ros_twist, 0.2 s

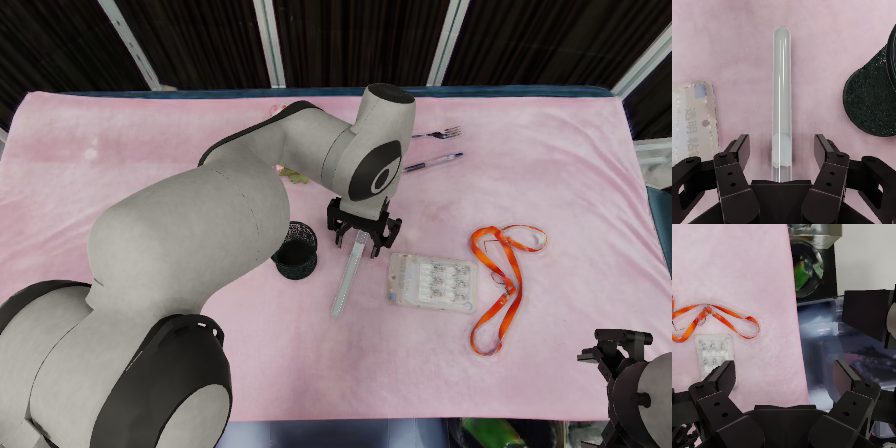R 337 -248 311, 1 0 -100, -100 -1 -1, 85. L 568 43 41, -41 7 -91, 17 98 -1, 58. Camera 307 28 850, 35 7 -94, 16 -99 -2

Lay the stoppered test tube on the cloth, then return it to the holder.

right_twist: {linear: {x: 0.000, y: 0.000, z: 0.000}, angular: {x: 0.00, y: 0.00, z: 0.00}}
right_gripper: {position: 0.085}
left_twist: {linear: {x: -0.011, y: 0.002, z: -0.025}, angular: {x: 0.00, y: 0.00, z: 0.00}}
left_gripper: {position: 0.058}
